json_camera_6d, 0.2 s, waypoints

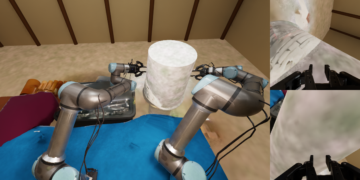R 478 -137 1069, -75 -3 66, 10 -99 8, 36. L 88 -181 1123, 87 -4 49, 10 -96 -26, 36. Camera 945, -2 -68 -73
{"right": {"position": [0.478, -0.137, 1.069], "rotation": [-0.650, -0.124, -0.750, 0.101, -0.992, 0.076], "gripper": 0.036}, "left": {"position": [0.088, -0.181, 1.123], "rotation": [-0.477, -0.278, 0.834, 0.105, -0.960, -0.260], "gripper": 0.036}}

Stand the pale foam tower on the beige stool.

{"right": {"position": [0.475, -0.101, 1.108], "rotation": [-0.647, -0.123, -0.752, 0.100, -0.992, 0.077], "gripper": 0.036}, "left": {"position": [0.097, -0.141, 1.160], "rotation": [-0.465, -0.283, 0.839, 0.110, -0.959, -0.262], "gripper": 0.036}}
